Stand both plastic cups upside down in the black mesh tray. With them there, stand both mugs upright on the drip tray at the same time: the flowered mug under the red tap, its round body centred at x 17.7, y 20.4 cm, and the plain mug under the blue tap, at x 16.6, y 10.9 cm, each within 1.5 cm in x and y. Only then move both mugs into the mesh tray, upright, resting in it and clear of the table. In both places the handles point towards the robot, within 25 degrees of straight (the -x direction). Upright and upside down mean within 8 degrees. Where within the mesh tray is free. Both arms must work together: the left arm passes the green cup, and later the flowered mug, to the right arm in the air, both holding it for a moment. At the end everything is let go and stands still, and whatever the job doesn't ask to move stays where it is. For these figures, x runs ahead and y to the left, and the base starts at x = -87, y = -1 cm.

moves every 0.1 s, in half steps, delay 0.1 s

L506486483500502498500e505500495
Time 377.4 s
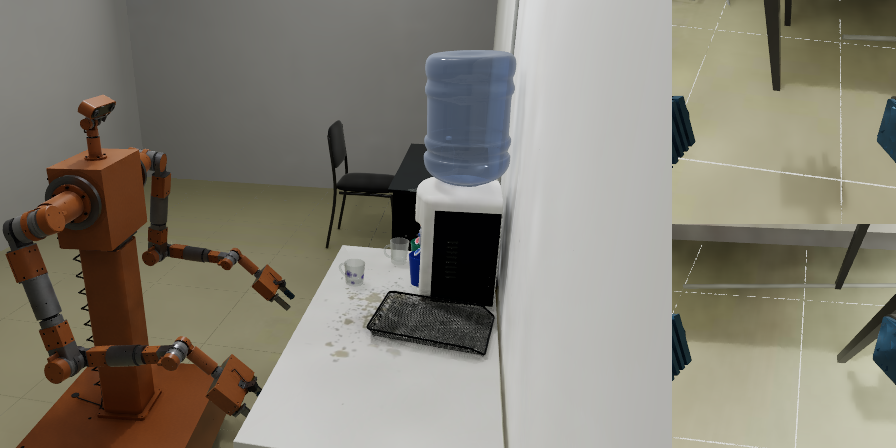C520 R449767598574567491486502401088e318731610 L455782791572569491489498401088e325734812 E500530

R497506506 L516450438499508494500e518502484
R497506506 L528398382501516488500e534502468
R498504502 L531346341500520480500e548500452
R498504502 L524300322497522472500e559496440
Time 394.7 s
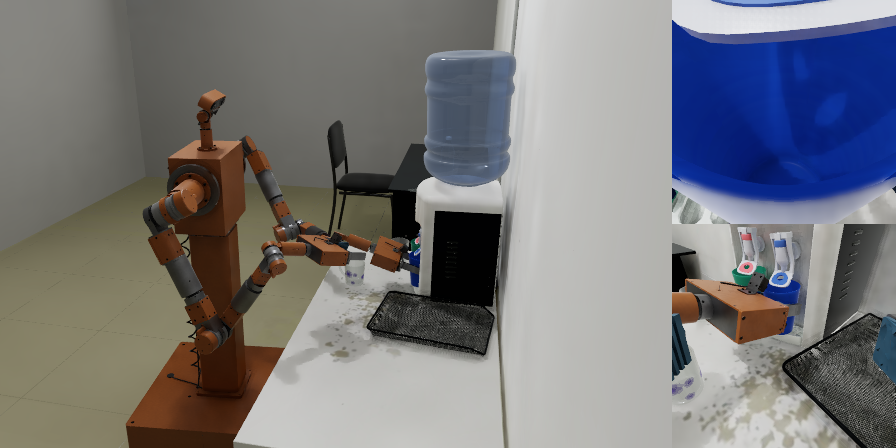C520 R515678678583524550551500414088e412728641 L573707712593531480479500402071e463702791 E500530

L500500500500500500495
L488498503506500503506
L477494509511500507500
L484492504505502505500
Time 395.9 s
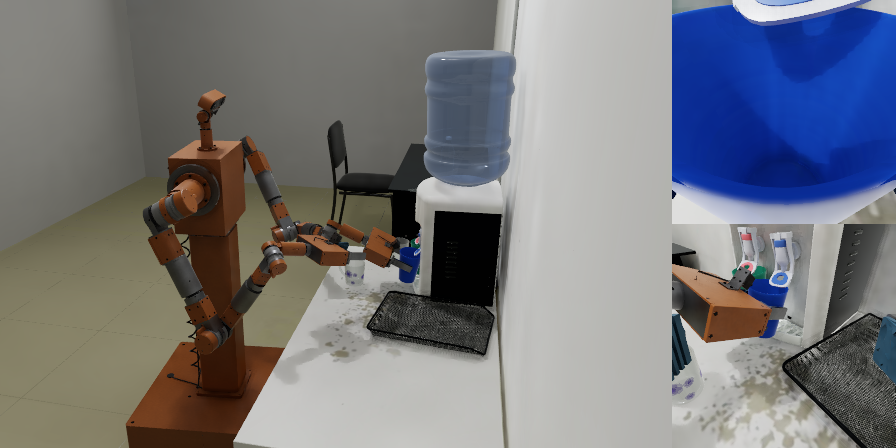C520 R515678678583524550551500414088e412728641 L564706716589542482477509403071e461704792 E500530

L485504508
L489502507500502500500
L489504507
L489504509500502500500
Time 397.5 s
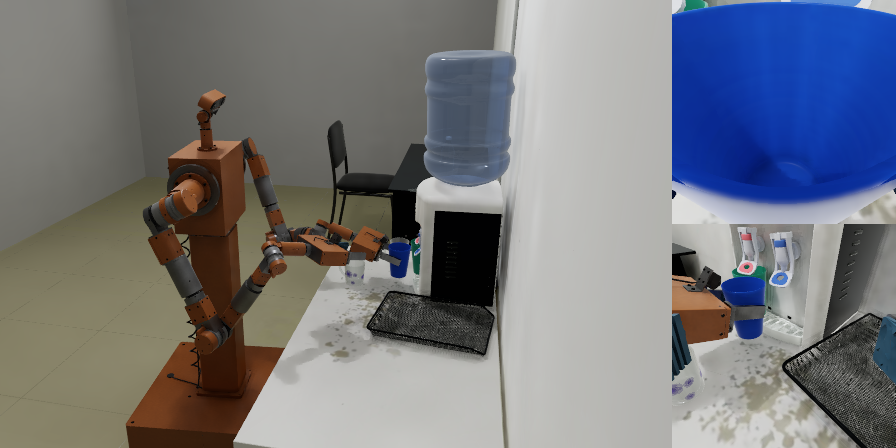C520 R515678678583524550551500414088e412728641 L556704721591531471470501405071e454715803 E500530

hold
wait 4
L498500498498500500500e498502500
L494496497488498503500e496502500
L489492493479498507500e494504501
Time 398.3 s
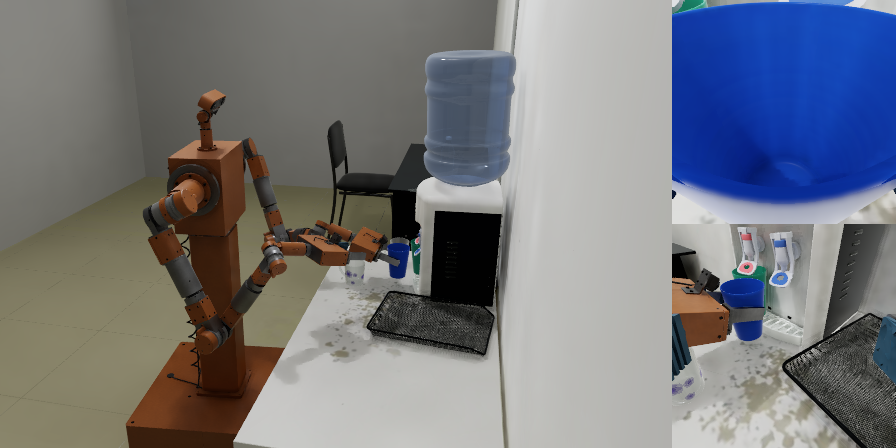C520 R515678678583524550551500414088e412728641 L556703721590531471470497405071e452716803 E500530

L482486488469498508500e490506501
L478484487459496511500e486508502
L474480485453496514500e484510500
L470476486448496516500e484510500
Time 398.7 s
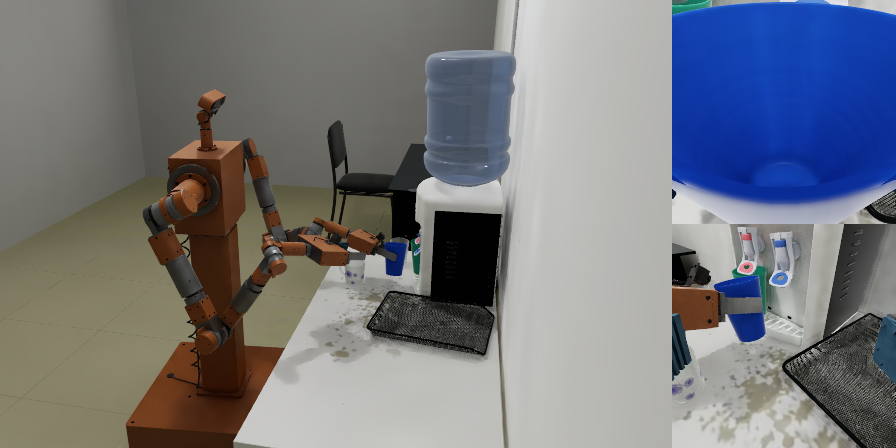C520 R515678678583524550551500414088e412728641 L552700719589528464475466409071e450717803 E500530

L468474484444494519500e482510500
L466472486442494521500e482510498
L466468486440496521500e480512500
L467468490440496523500e480512500
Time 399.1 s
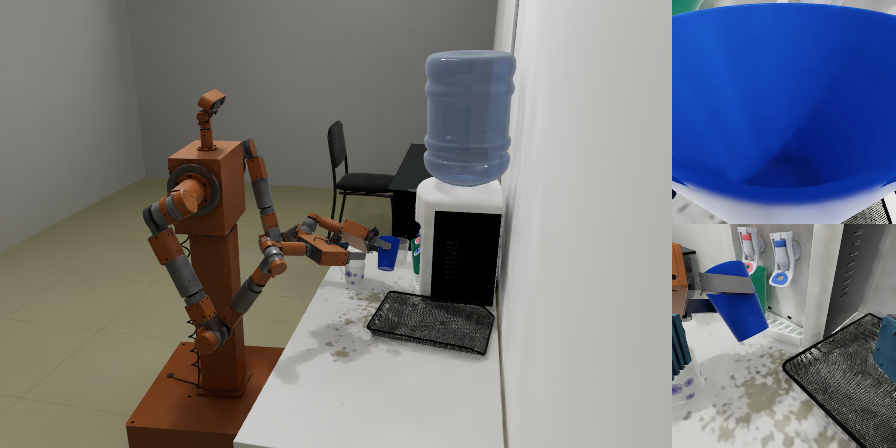C520 R515678678583524550551500414088e412728641 L545693716587524456487426434071e446720803 E500530

L467468492441498525500e480510500
L469468494442498523500e480510500
L469470496448498522500e482510500
L471472497454498522500e484508500
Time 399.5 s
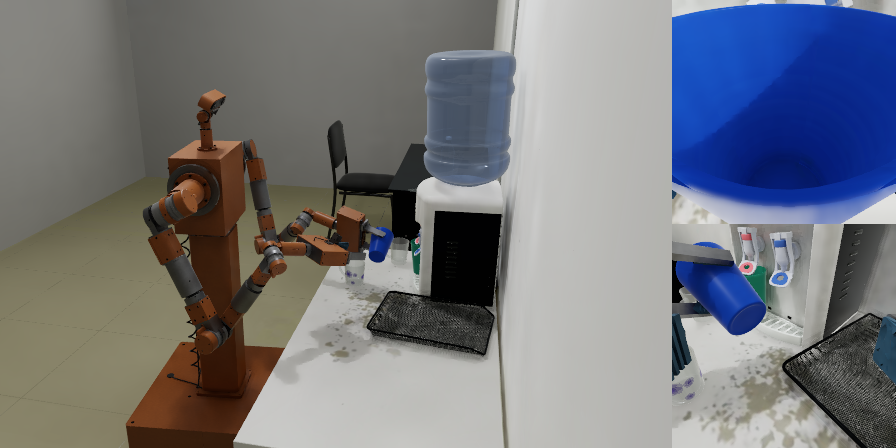C520 R515678678583524550551500414088e412728641 L538686714584519449504404472071e442722803 E500530

L478474499460500519500e486506500
L482480498467500514500e488506499
L486486500477500511500e492504499
L492492501487500508500e496502500
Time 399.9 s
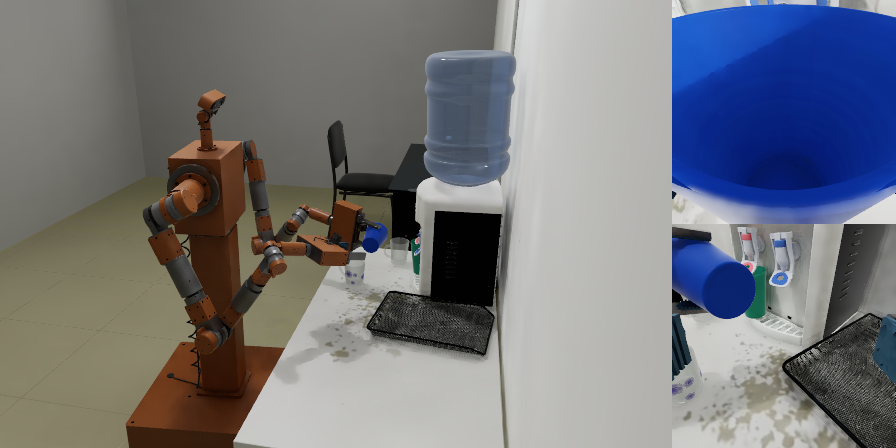C520 R515678678583524550551500414088e412728641 L534682714582515444515401496071e440723803 E500530

L498496500494500503500e498500500
hold
hold
hold
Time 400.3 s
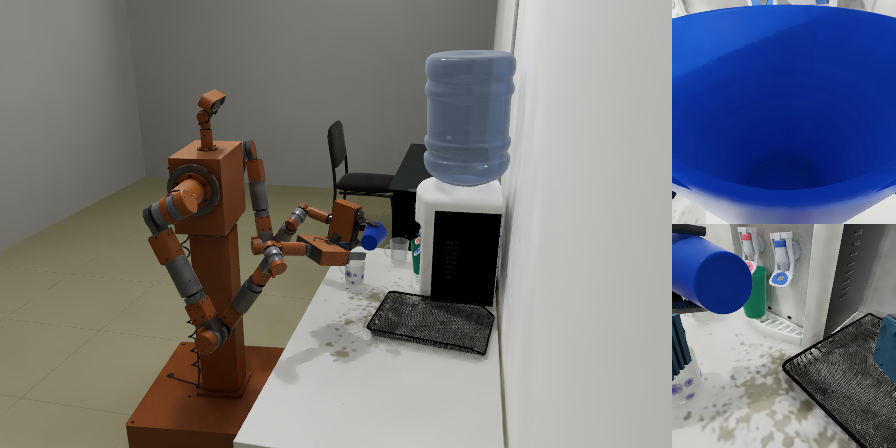C520 R515678678583524550551500414088e412728642 L533681714582514444516401499071e439723803 E500530

hold
R499502506504500501500e499502504
R500502518519502506500e488506518
R502500534539504509500e476512533
R504502546554504514500e462516549
R502504552567504518500e453516560
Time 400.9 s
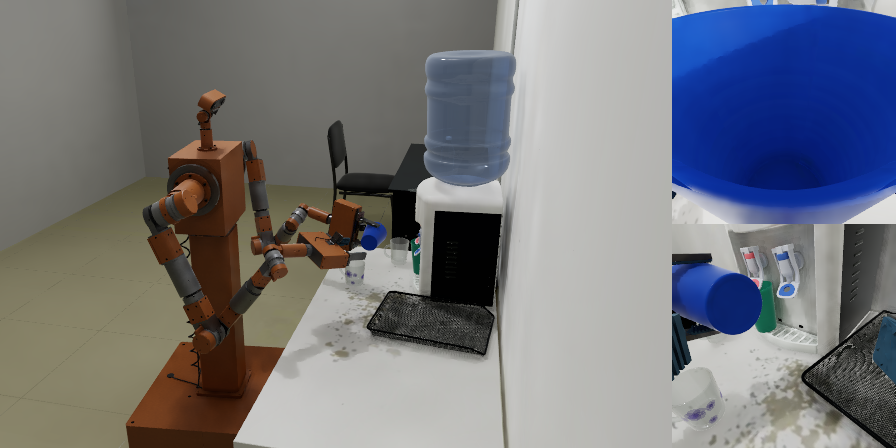C520 R516678683584515553548526416088e407730648 L533681714582514444516401499071e439723803 E500530

R502504550575508523500e446514567
R504508546580508526500e440512572
R503508538582508524500e439506574
R501512526578510525500e438502570
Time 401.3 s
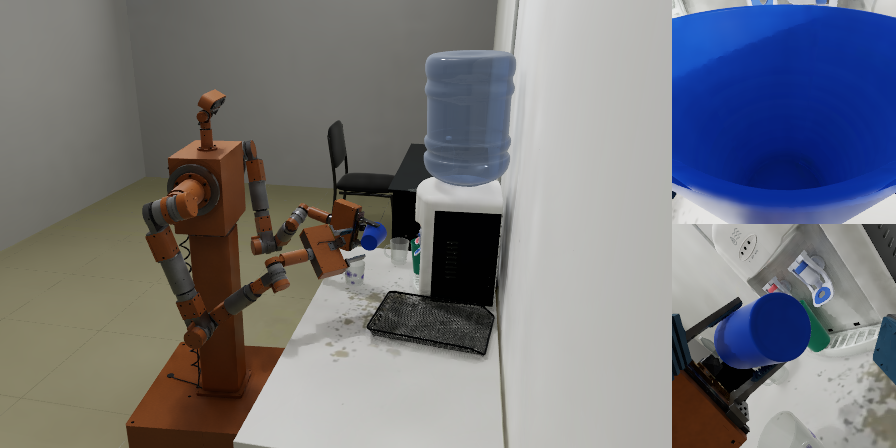C520 R517678692586497551534577446088e396732662 L533681714582514444516401499071e439723803 E500530

R500516520571508523500e445498563
R499516512561508521500e454494554
R501516506544506517500e467494540
R500510504525502509500e481496525
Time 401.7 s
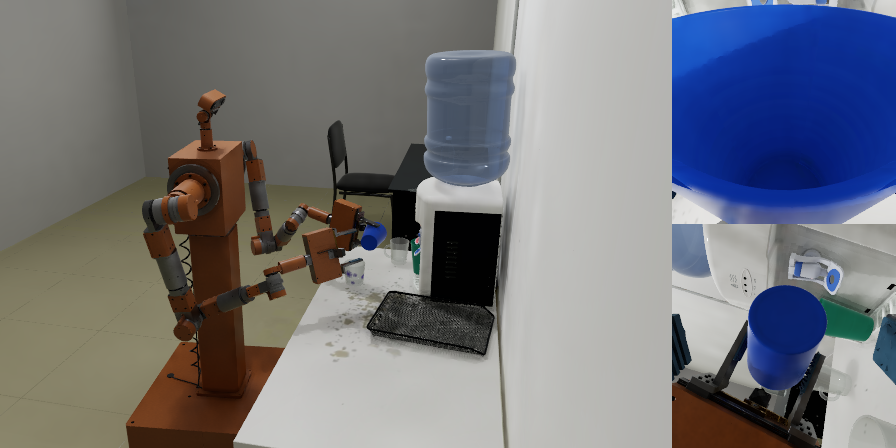C520 R517680695590488542519597486088e386732673 L533681714582514444516401499071e439723803 E500530

R500504502510502503500e491498509
hold
hold
hold
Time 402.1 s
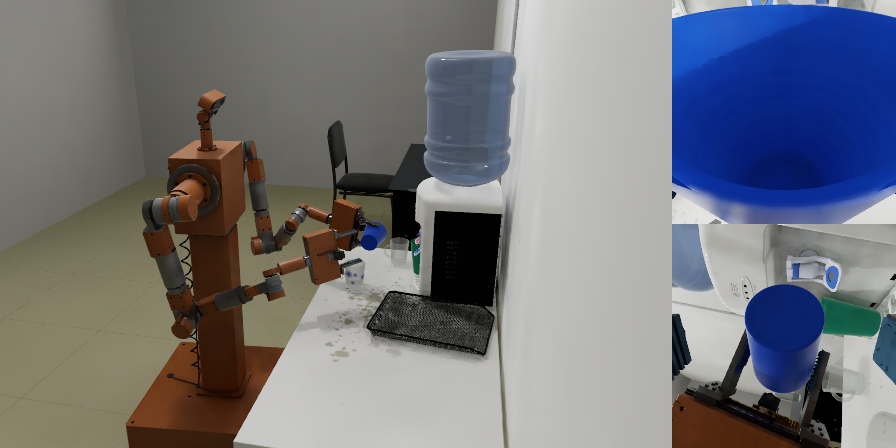C520 R517681695591488540518598491088e384731676 L533681714582514444516401499071e439723803 E500530

hold
R505500509
R512500519
R515500522
R515498522
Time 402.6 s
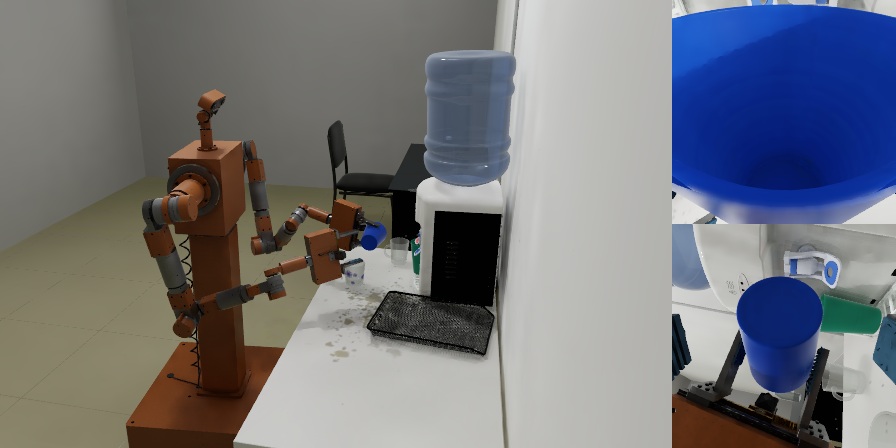C520 R519682698591488540517598492088e385731677 L533681714582514444516401499071e439723803 E500530

R508498513
R507498511502500498495
R512500515502502498495
R510500513
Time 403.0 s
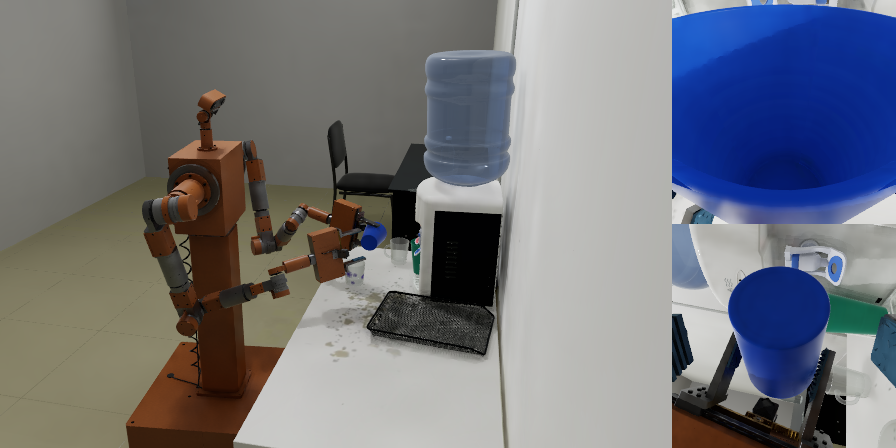C520 R522682701591487540518598492085e386730679 L533681714582514444516401499071e439723803 E500530

R509498511
R511498509
R511498509
R509500507
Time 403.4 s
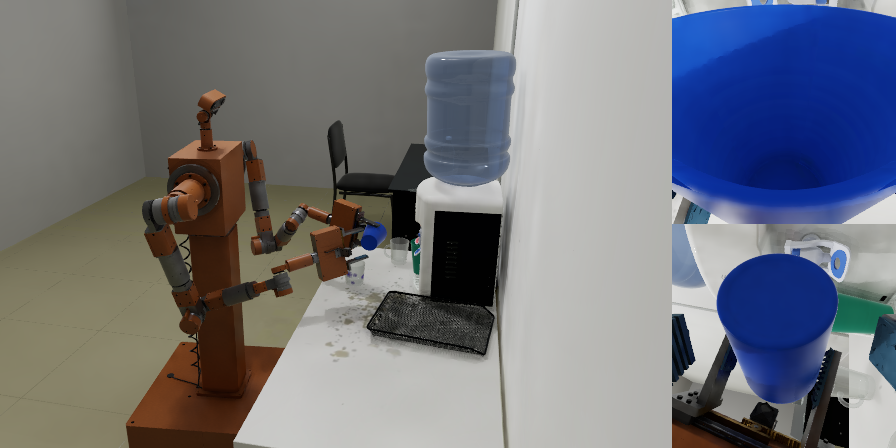C520 R524681703591487540518598492085e388730681 L533681714582514444516401499071e439723803 E500530

R509498507
R509498505
R509498505
R507498505
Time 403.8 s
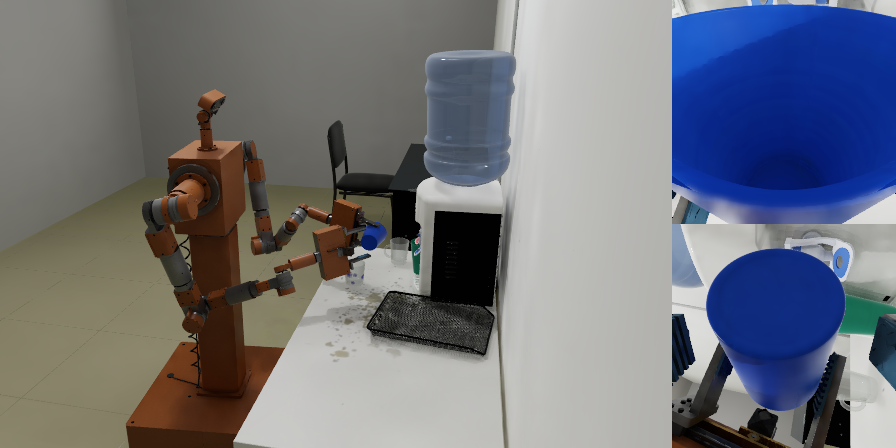C520 R526681704591487540518598492085e390729682 L533681714582514444516401499071e439723803 E500530

R507498505
R508498503
R508498503
R508498503
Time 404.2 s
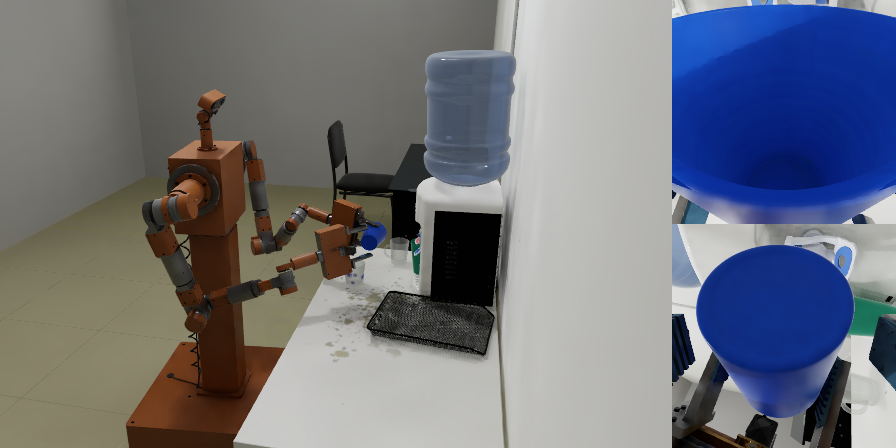C520 R527681705591487540518598492085e391729682 L533681714582514444516401499071e439723803 E500530

R506500503
R506498503
R509498505
R508498503
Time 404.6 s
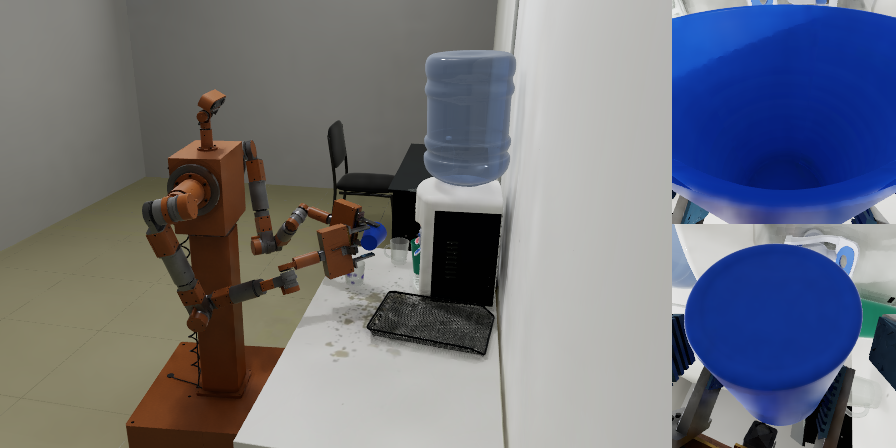C520 R529681706591487540518598492085e393729683 L533681714582514444516401499071e439723803 E500530

R504498501
R502500502500500500495
R500500500500500500495
R500500500500500500492
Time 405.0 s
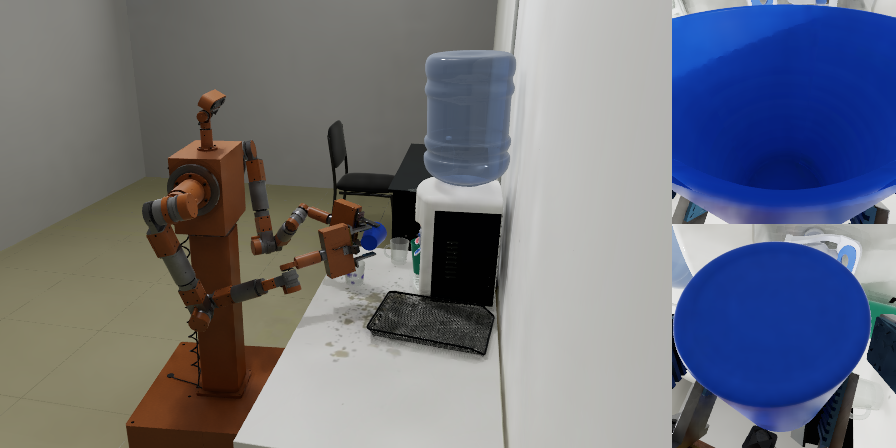C520 R530681706591487540518598492081e394729683 L533681714582514444516401499071e439723803 E500530

R500500500500500500492
R500500500500500500492
R500500500500500500492
R500500500500500500492
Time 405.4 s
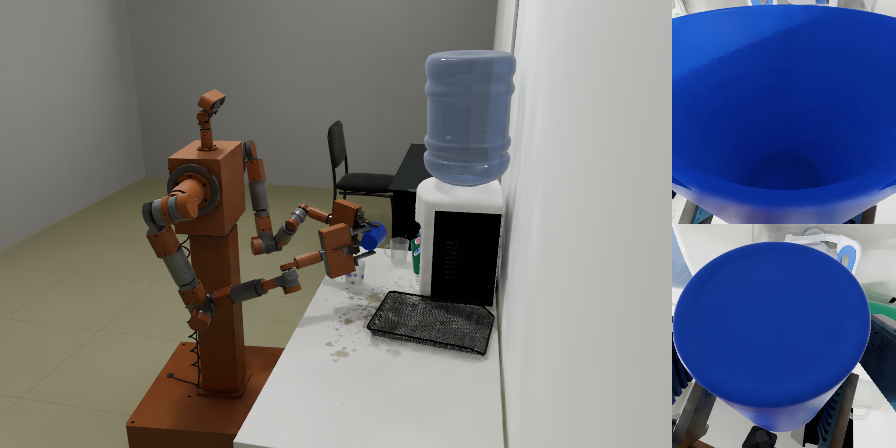C520 R530681706591487540518598492070e394729683 L533681714582514444516401499071e439723803 E500530

R500500500500500500492
R500500500500500500492
R500500500500500500492
R500500500500500500492
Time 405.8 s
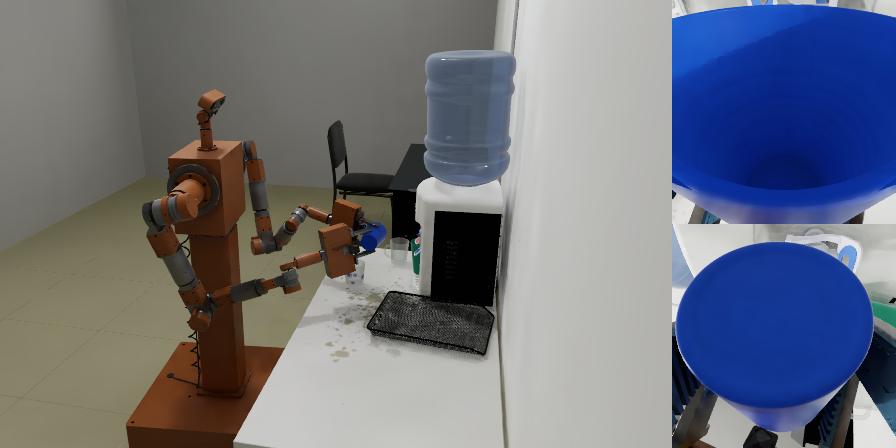C520 R530680706591487540518598492062e394729683 L533681714582514444516401499071e439723803 E500530

R500500500500500500495
R500500500500500500495
R500500500500500500506
hold
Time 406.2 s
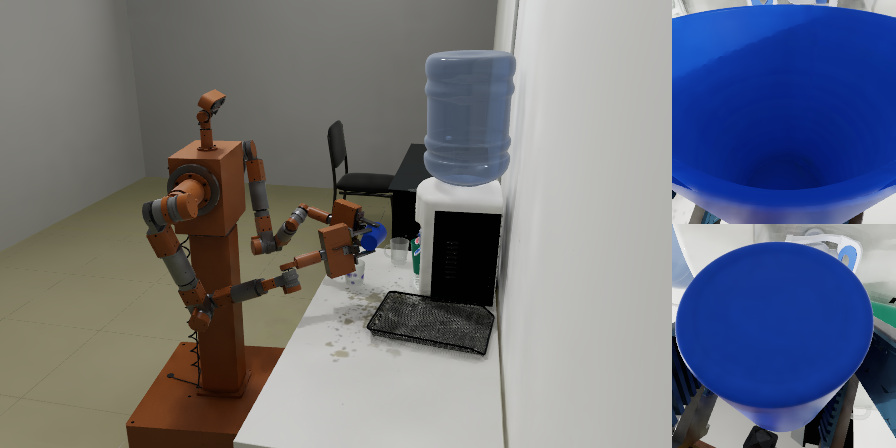C520 R530680706591487540518598492062e394729683 L533681714582514444516401499071e439723803 E500530

hold
hold
L500500500500500500518
L500500500500500500518
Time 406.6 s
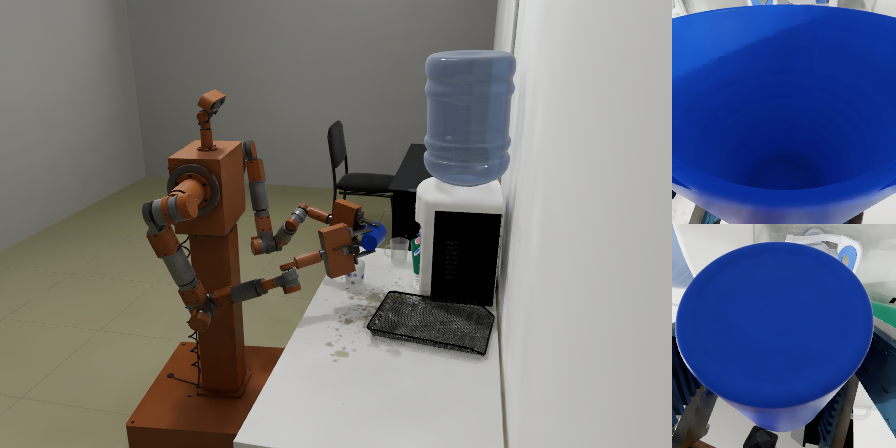C520 R530680706591487540518598492062e394729683 L533681714582514444516401499078e439723803 E500530

L500500500500500500510
hold
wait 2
R501494490 L495492509
R500488482 L490486517
